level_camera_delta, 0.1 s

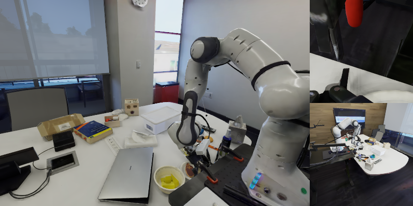R 315 645 616, 62 67 -40, -54 0 -84, 88. Camera 657, 1 35 94, 100 -3 0

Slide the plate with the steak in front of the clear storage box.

R490498506501500501499
